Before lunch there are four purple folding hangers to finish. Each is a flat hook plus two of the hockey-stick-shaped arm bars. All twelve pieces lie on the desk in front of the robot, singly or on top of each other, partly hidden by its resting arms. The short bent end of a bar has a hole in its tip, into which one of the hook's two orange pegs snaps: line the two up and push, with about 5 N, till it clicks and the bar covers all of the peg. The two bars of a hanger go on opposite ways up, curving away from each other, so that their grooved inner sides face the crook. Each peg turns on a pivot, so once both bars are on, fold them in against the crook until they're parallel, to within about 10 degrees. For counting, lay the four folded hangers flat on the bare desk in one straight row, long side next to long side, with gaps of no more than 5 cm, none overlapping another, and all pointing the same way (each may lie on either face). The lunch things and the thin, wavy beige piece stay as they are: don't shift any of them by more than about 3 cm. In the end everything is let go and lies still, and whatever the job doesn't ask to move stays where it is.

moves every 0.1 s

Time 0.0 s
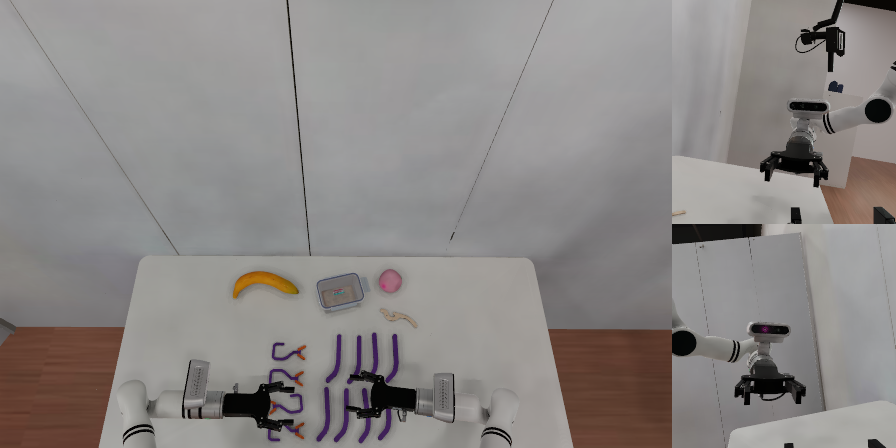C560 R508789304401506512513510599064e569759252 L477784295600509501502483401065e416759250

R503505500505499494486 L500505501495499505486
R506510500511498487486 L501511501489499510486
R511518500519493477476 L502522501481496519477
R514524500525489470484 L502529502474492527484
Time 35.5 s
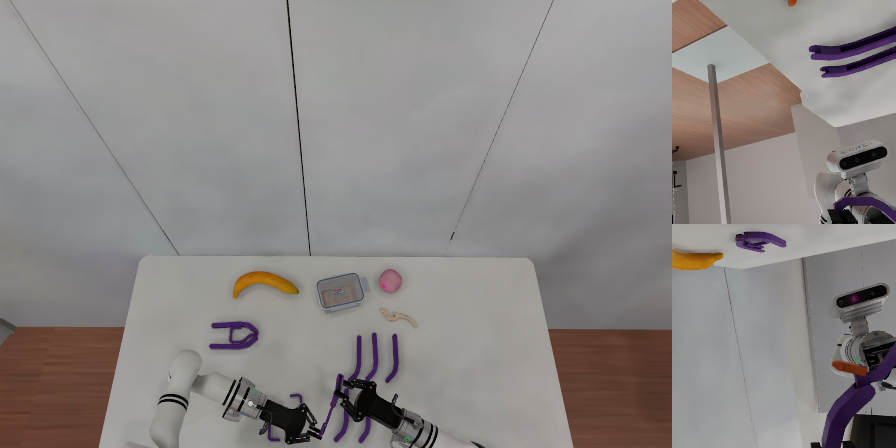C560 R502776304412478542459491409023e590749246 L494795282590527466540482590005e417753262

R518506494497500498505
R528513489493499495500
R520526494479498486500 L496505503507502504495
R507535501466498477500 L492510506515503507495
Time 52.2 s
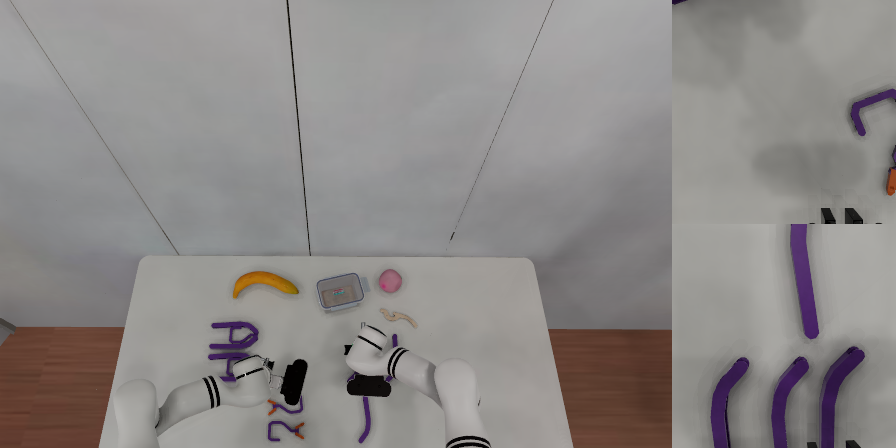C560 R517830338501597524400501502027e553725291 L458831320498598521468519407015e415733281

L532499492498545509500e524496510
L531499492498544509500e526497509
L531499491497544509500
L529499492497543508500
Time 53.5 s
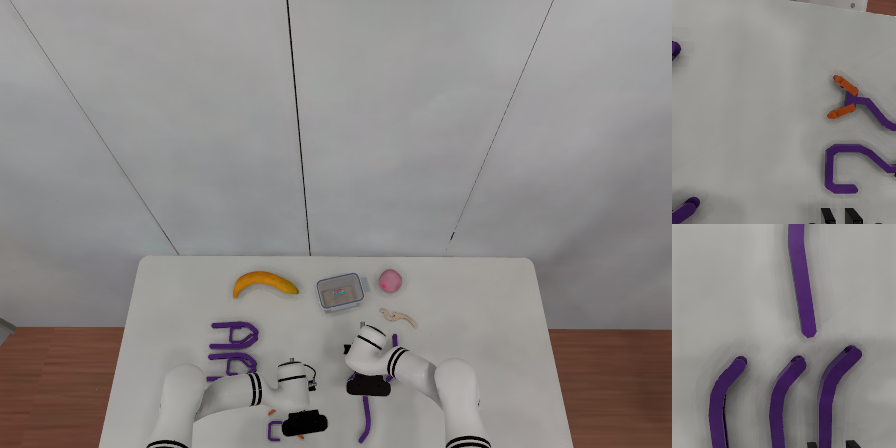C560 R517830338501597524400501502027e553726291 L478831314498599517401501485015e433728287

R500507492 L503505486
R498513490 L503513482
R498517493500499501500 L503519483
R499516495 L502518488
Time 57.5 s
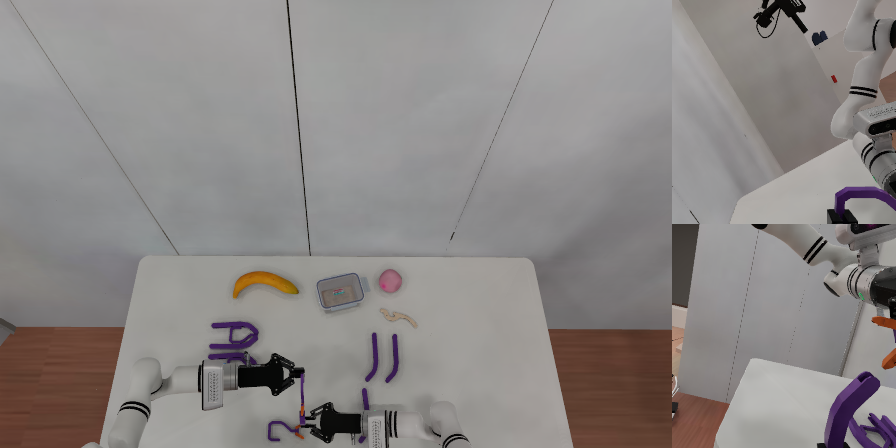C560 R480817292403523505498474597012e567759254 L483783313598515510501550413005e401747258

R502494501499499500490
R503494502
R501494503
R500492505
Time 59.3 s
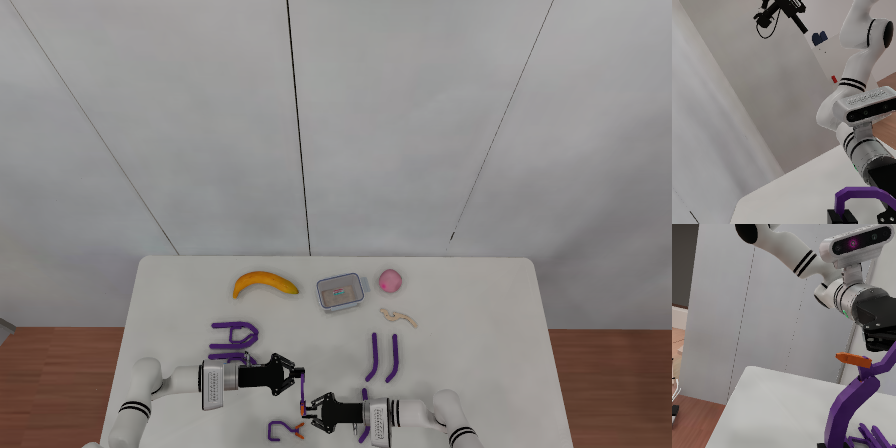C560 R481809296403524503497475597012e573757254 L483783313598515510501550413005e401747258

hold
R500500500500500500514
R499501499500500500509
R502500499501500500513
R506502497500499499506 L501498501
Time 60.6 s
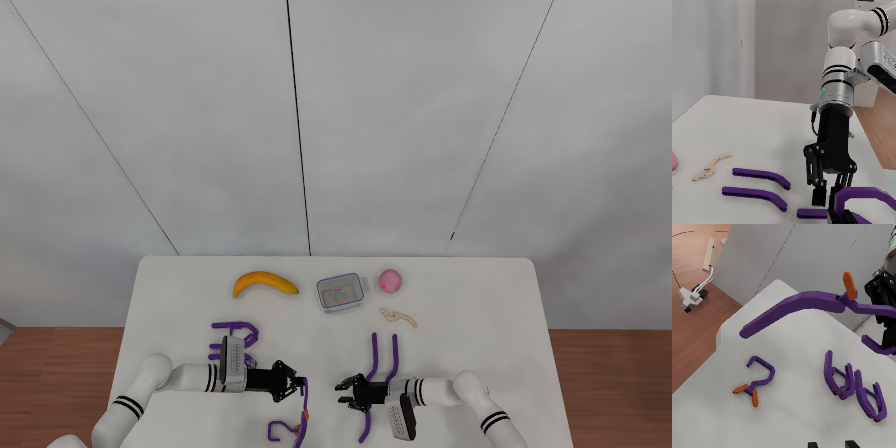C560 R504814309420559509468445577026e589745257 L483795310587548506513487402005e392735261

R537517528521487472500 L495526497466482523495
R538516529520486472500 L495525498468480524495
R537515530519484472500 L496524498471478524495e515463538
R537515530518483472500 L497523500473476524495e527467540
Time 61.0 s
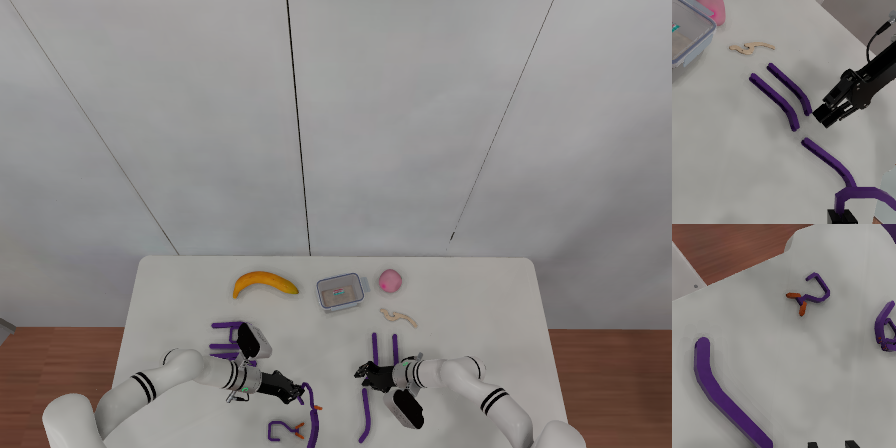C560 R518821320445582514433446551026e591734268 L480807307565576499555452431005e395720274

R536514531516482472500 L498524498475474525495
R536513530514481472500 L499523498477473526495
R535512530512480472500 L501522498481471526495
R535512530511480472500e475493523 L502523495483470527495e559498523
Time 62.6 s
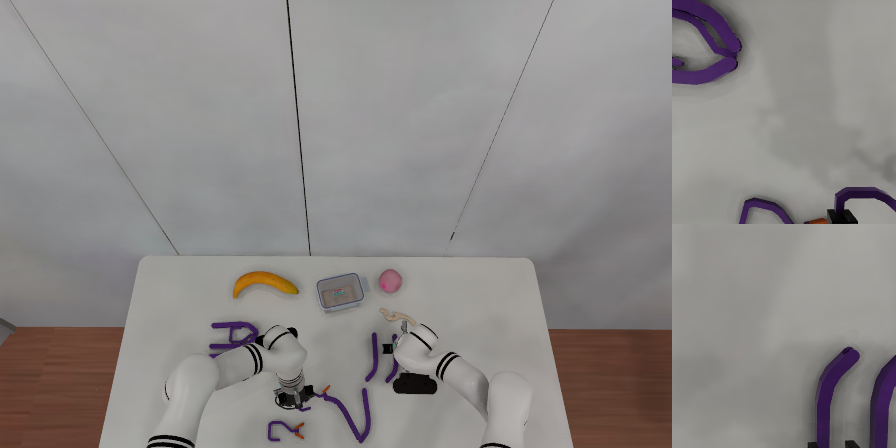C560 R541830340500597524400500499026e574727285 L478827303505598483596500528005e437717291

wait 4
R501504496
R500507492
R499513491
R498517493
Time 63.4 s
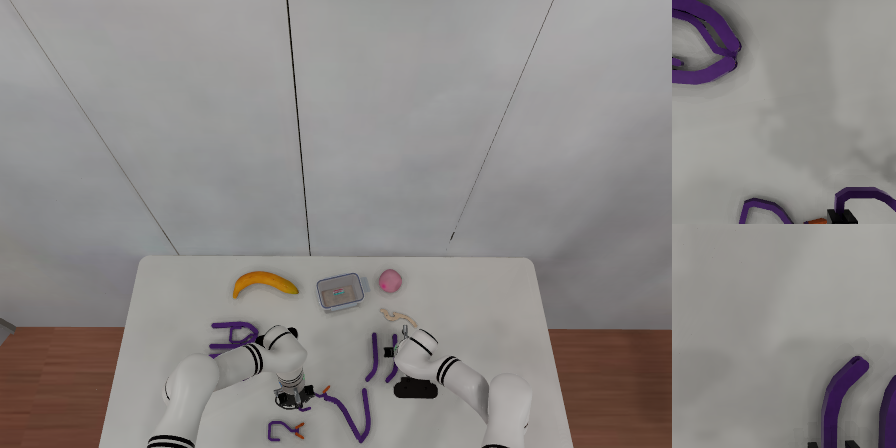C560 R542833338501597525400501499026e574729284 L478827303505598483596500528005e438717291

R498516494
R498513496
R498510499500500501495
R497508499499500501495
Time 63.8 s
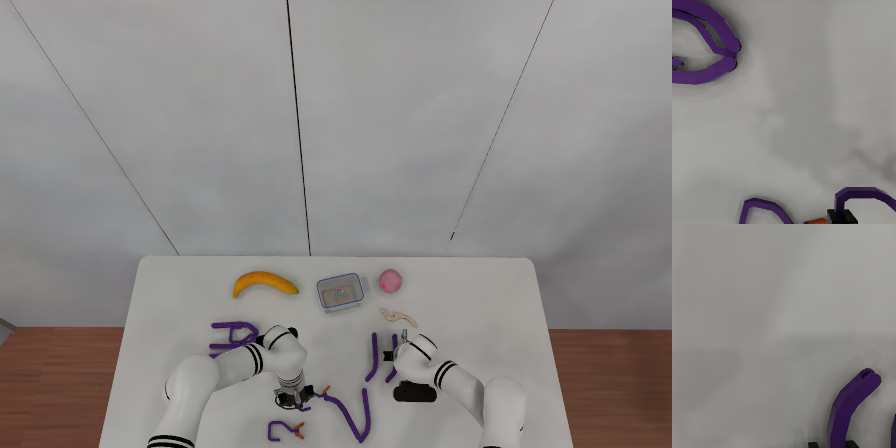C560 R542838337500597525400501499024e573731283 L478827303505598483596500528005e438717291

R497505498499500501491
R496502499500500501493
R496502499500500501480
R497502499500500500483
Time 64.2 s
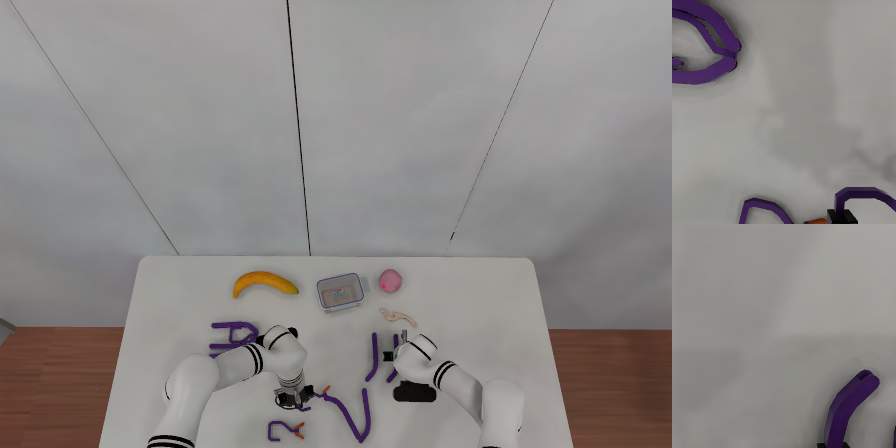C560 R542839337500597524400500499012e573732283 L478827303505598483596500528005e438717291

R498501499500500500489
R498501498499499500490
R498497498499499500490
R498493498
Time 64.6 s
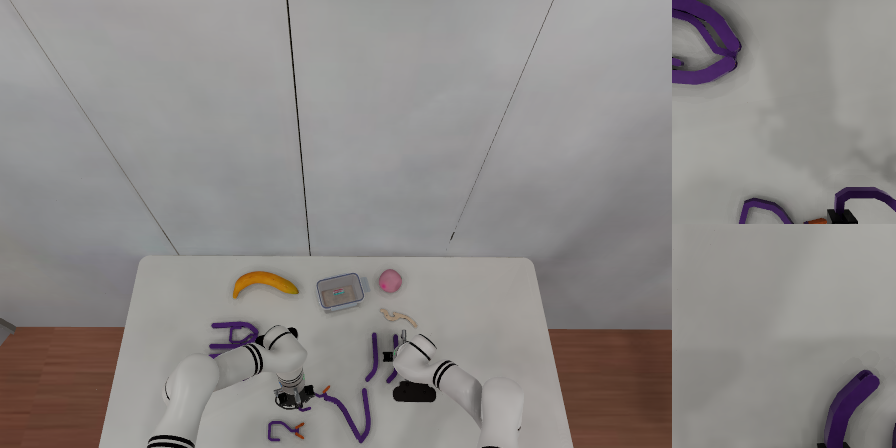C560 R542838337500597524400500499012e572731284 L478827303505598483596500528005e438717291

R490480500
R482470502
R456475504
R438485502501498500490
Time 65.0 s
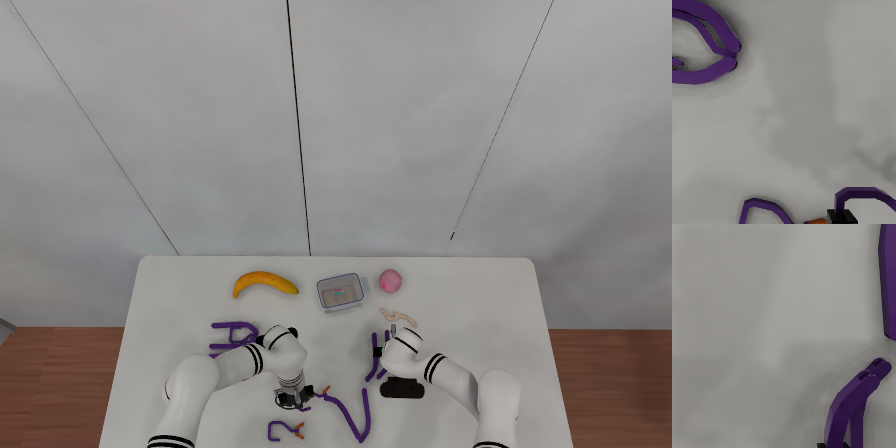C560 R531829337501597524400501500012e568728287 L478827303505598483596500528005e438717291

R425491498500496501490e449506510
R430493496500497501490
R451497489
R468499483
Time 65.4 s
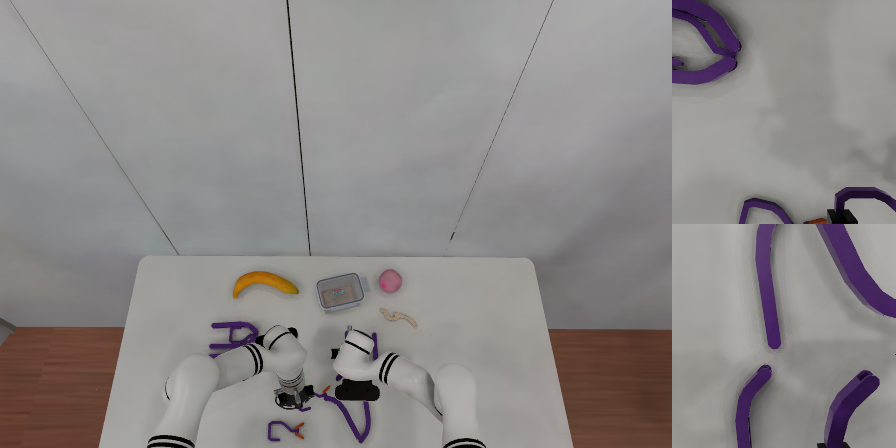C560 R507827335499597524400499498012e551729289 L478827303505598483596500528005e438717291

R489500490
R495499496
hold
hold
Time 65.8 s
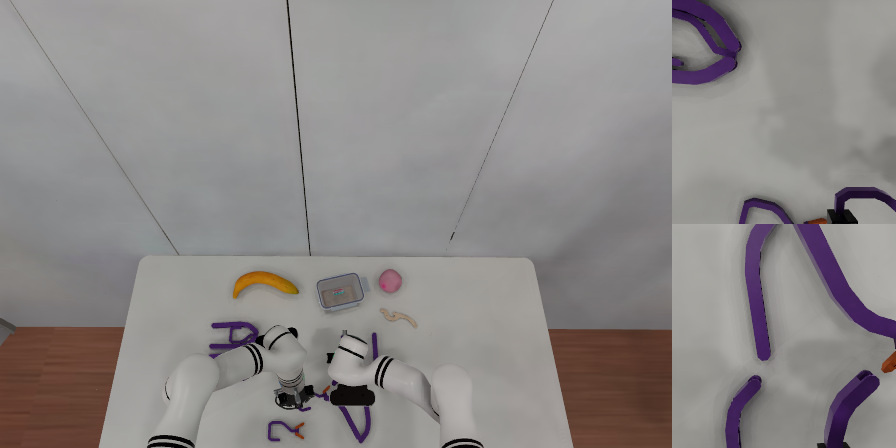C560 R505827333499597524400499497012e550729289 L478827303505598483596500528005e438717291

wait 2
R498499500
R496499499499500500490
R495500497
R493500494
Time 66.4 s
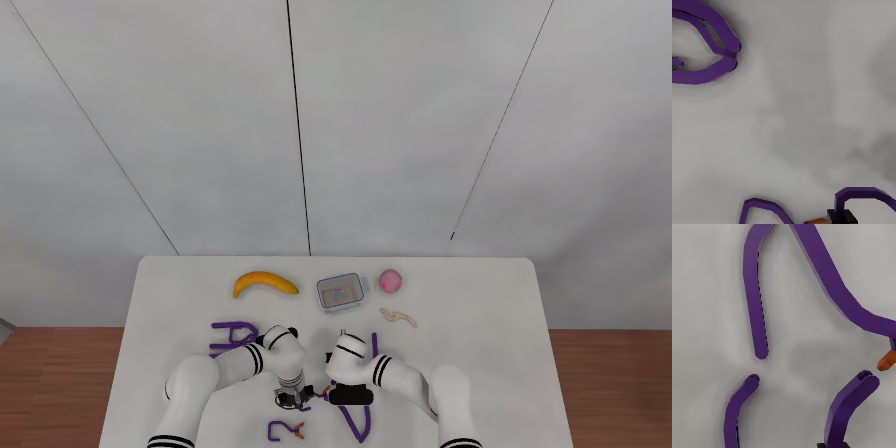C560 R505827332499597524400500498012e549729289 L478827303505598483596500528005e438717291

R492501491
R490501490
R490501490
R488500489
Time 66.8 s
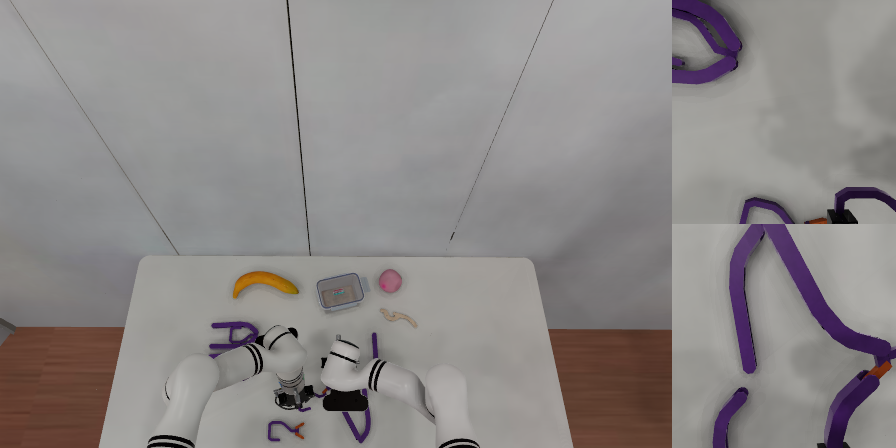C560 R502827329499597524400500498012e548730289 L478827303505598483596500528005e438717291

R490500491
R492500493
R495500495
R495501495
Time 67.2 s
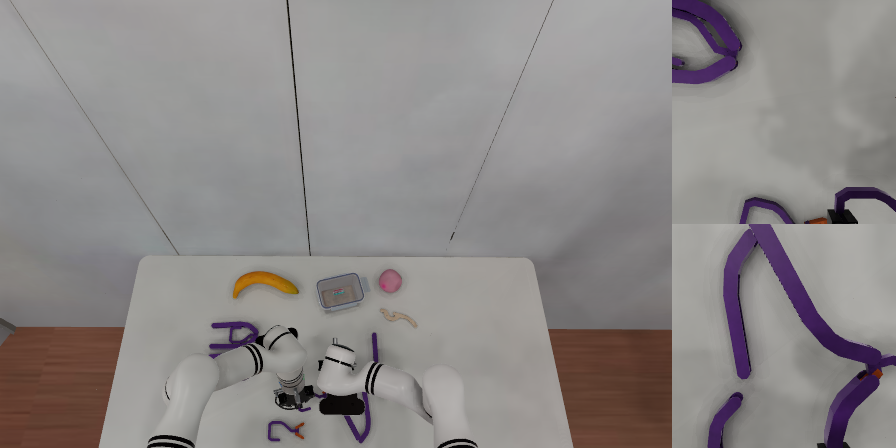C560 R500827328500597524400501498012e547730289 L478827303505598483596500528005e438717291

R495501496
R495501496
R496501496
R496501496
R496501496
R497500497
R498500499
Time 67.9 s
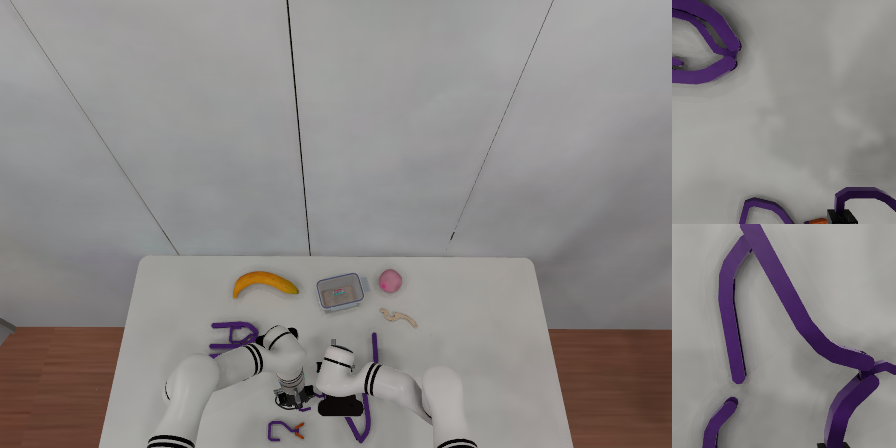C560 R499827327499597524400500497012e546730289 L478827303505598483596500528005e438717291

hold
hold
R500500500500501500514
R501500501500501500508
R501497500501500500513
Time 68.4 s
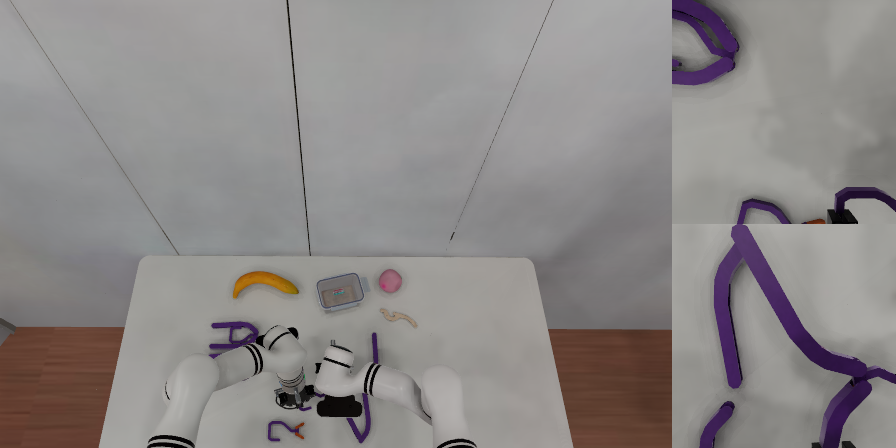C560 R498827326498597523400499498021e546730289 L478827303506599484596499528005e437717291

R503493502501500499507 L498500498e495509498
R502482497500504502505 L498500498e495510497
R500470494499509505500 L497502496
R496481491495522515515 L494500500499502500495
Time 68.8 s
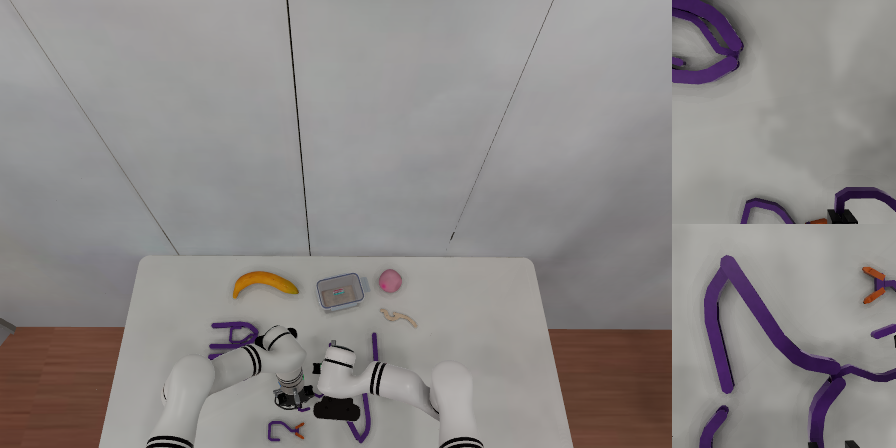C560 R496819323493597521401491509028e551728289 L478827303505598483596500527005e435719291

R491496490491534523514 L489499502500503500495
R490504487486538524523 L473499504500505500495
R488504487484538524516 L461500507501508500495e467507496
R488504487481537523520 L451500510501509501495e463508494
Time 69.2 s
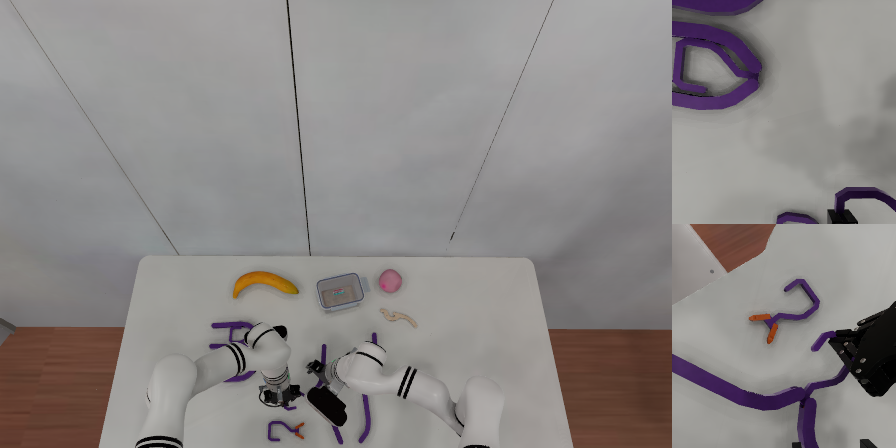C560 R489818317467594512429467562054e563736283 L467827304504598483599499516005e428719290

R488505486478536523513 L449500508500510500495
R486505486475535522508 L454500508500508500495
R486506484473534521500 L460499508501506501495
R486510485472531518500e498526474 L473499506501504501495
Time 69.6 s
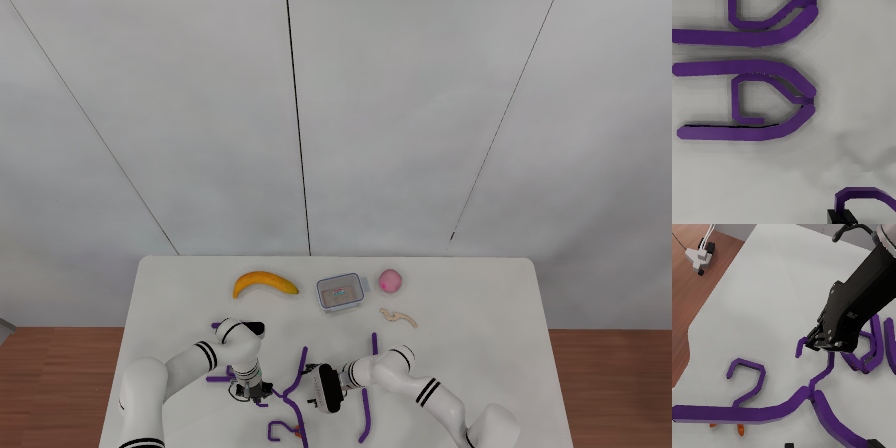C560 R482819312442581503479482596064e567746274 L451827306502598482600498503005e418719288

R486515485472527516500 L480500504501502500495
R490521489484514509500 L489500502
R495525495495504503500 L494500502
R499515499 L498500502
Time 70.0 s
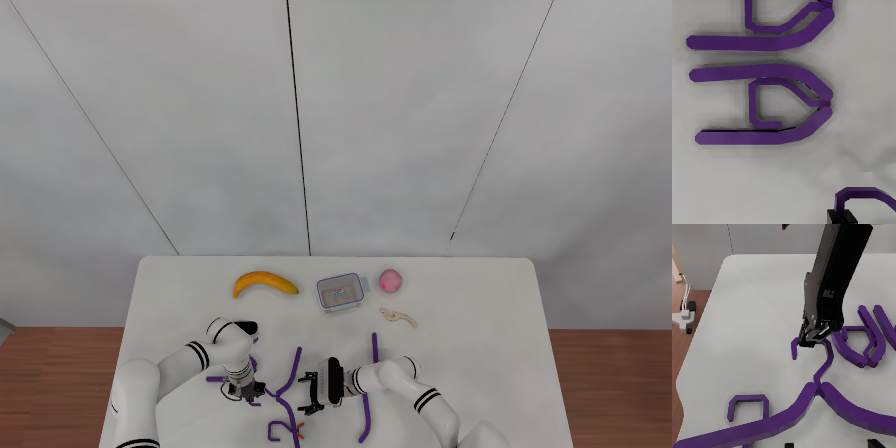C560 R479827309433574499498500600064e563752268 L448827306502598482600498501005e415719288

R500505499 L498500502
L498500502
R502502500 L498500502
R502502500 L498500501
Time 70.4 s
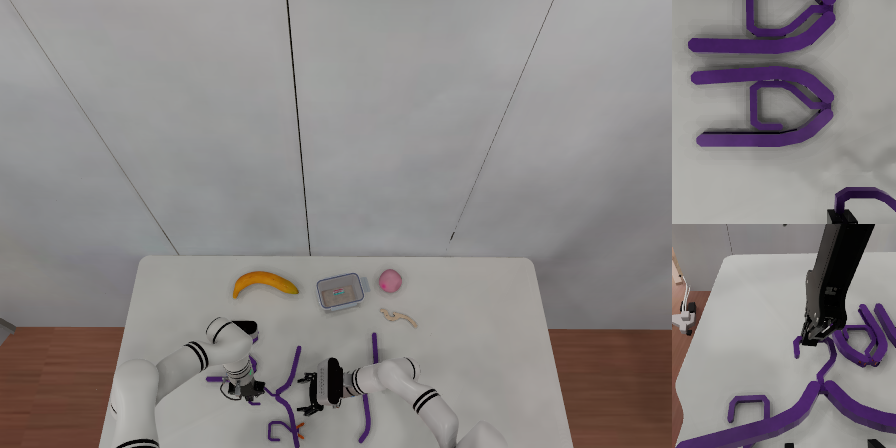C560 R478827309433574499498500600064e563752268 L447827307502599483600498502005e415719287

R502502500
R502501500
hold
hold
R492500500500500499500
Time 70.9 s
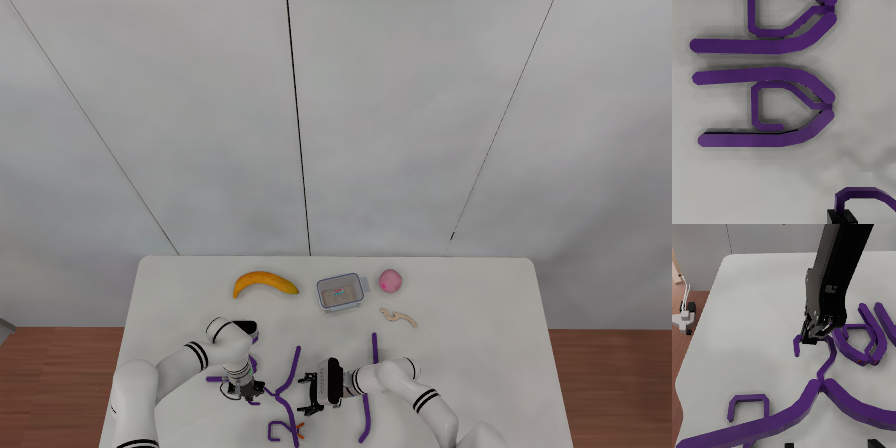C560 R478828309433574499499500600064e562752269 L447827307502599483600498502005e415719287

R484500501500500498500
R473499500
R468500499
R468499498
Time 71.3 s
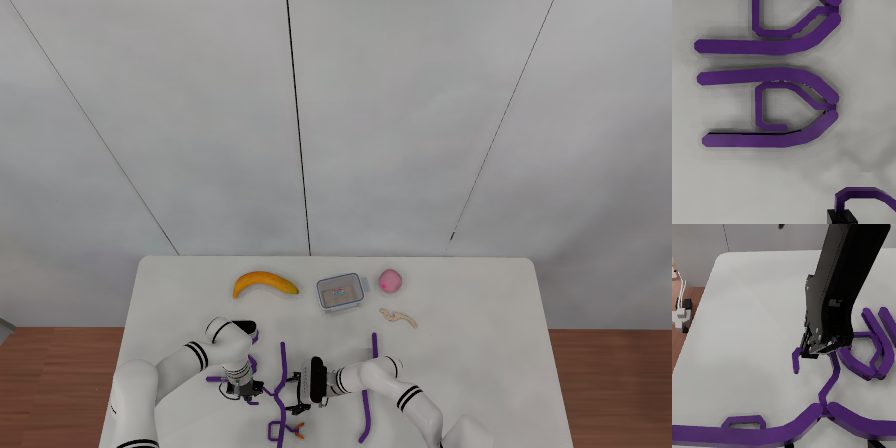C560 R469828309435576499499500600064e556751271 L446827307501599483600499502005e415720287

R469497497e483493511 L502499500
R477497498e488492510 L502499500
R483496500 L502499500
R490498501
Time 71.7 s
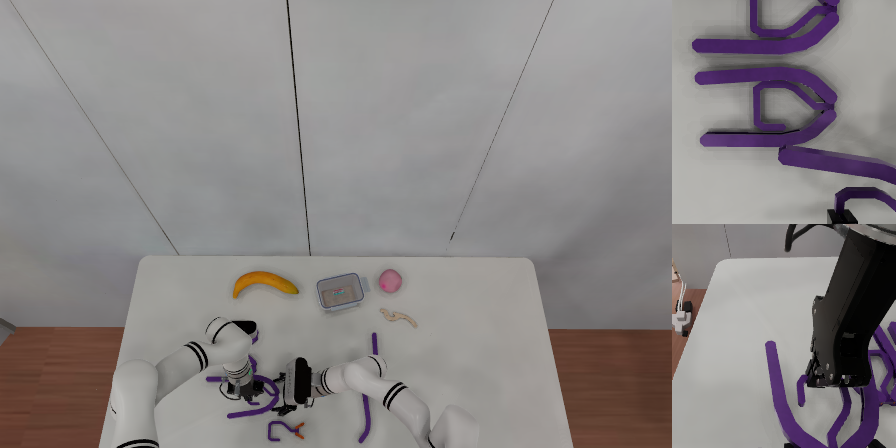C560 R462828309435576499498500600064e551749274 L447827307502599483600499502005e415719287

R494498499
R496498499
R497498500
R497498499
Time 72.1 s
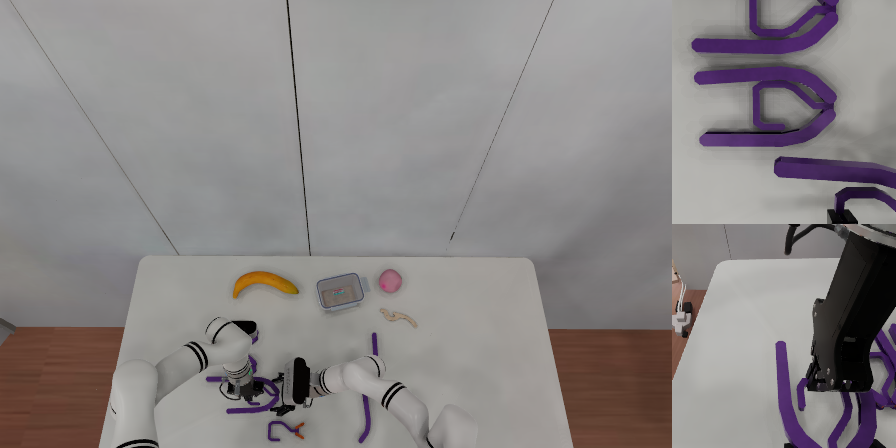C560 R462828309435576499498500600064e550749274 L447827307502599483600499502005e415719287

R497498499
R498498500
hold
hold
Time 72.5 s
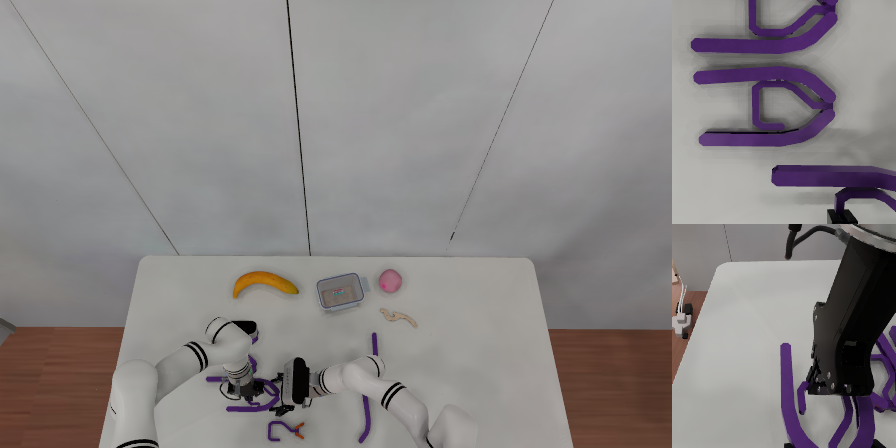C560 R461828309434575499498500600064e550749274 L447827307502599483600498502005e415719287

hold
hold
R505500500
R511500500
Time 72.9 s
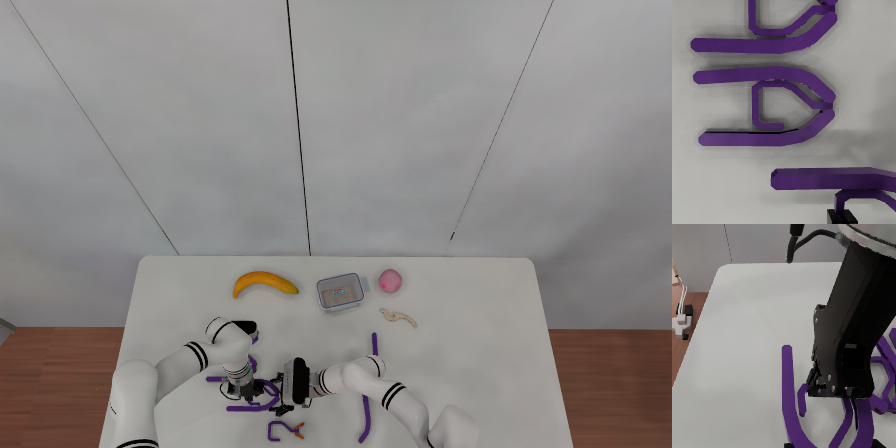C560 R461827309434575499498500600064e552749274 L447827307502599483600498502005e415719287

R531498500502496498500
R547496499505493495500
R555501499512481488486 L490502499
R555506497518469483486e522478517 L481504498
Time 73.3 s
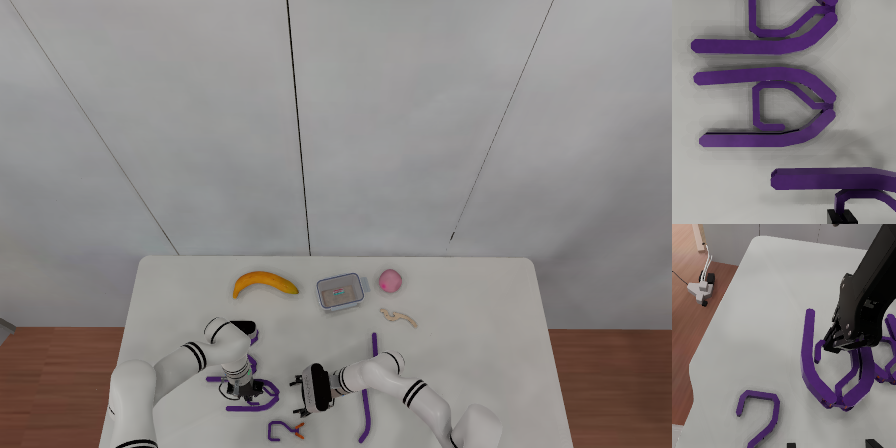C560 R477826307442581495475489596057e562747275 L446827307502599483600498501005e413719287

R551505498518464483477 L461509497500500502495
R550504498516463483484 L447512496501500503495
R549504497512462484480 L458519496500499503495
R548504497510461485487 L477525497e496520490
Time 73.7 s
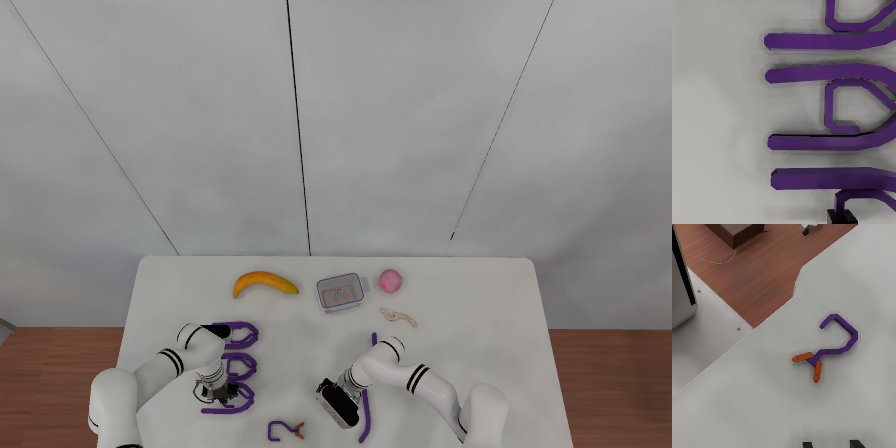C560 R496828304466593488424481563031e563738283 L430833307500599484600500501005e407721283

R548504498507461486493 L494522497e502520493
R548504497505460486500 L498516494
R544503498502463488500 L500509497
R541503497500465489500 L500506498
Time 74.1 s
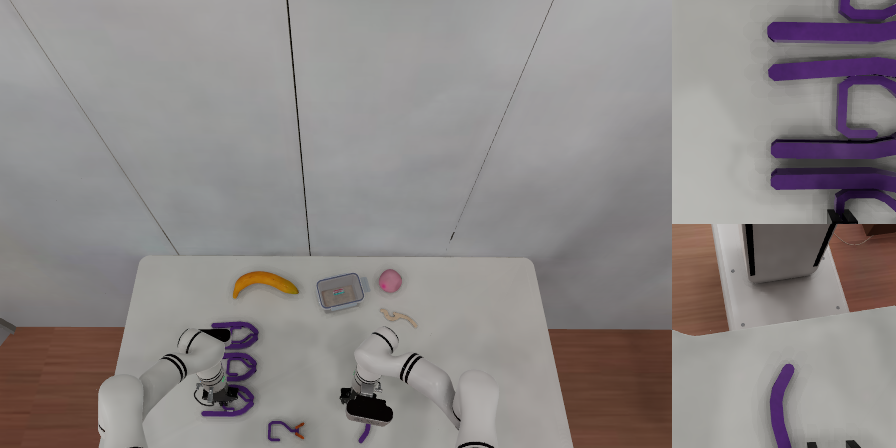C560 R514829303492598481401494508027e560732287 L429838306500599484600500502005e408727282

R530502498499475492500 L499504499500500500514
R520501498498484495500 L498502499500500500510
R511501500499493497500 L498501499500500500507
R505501500 L499501499
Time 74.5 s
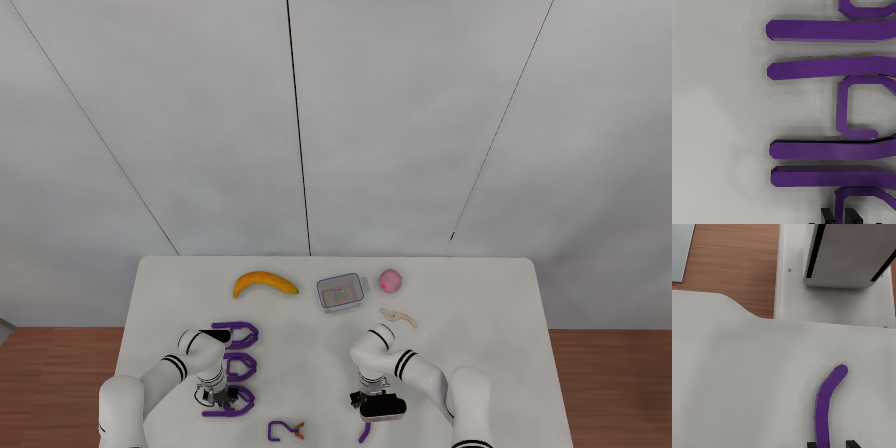C560 R520830302502598479401499488027e557731288 L429839305500599484600500502015e408727281

R503501500 L498501499
R504501500
R504500500
R503500501
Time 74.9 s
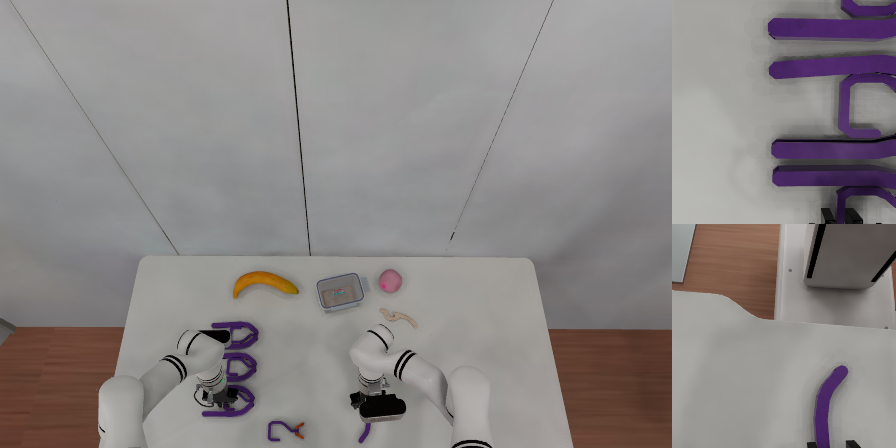C560 R521830302502598479401500488027e557731288 L429839305500599484600500502015e408727281

R502500501
hold
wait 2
L500496500
L500493500
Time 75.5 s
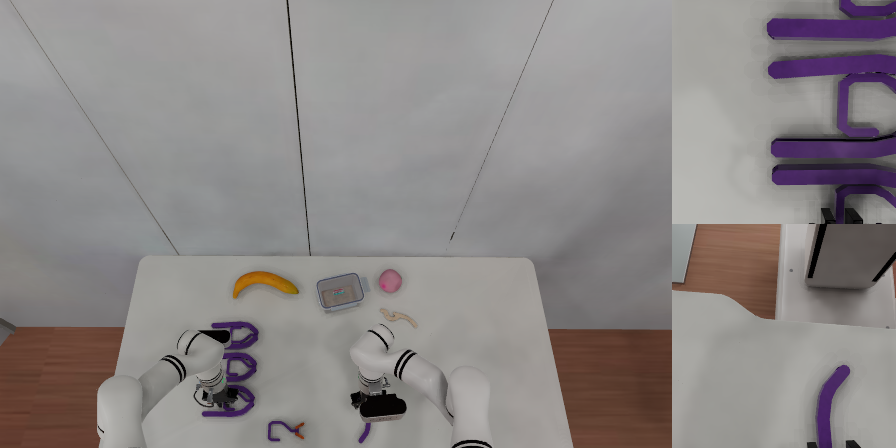C560 R521830302502598479401500488027e557731288 L429838305500599484600500501015e407726281

L503483497
L508474494501499500500
L523481482505500501500
L535492470507501501500
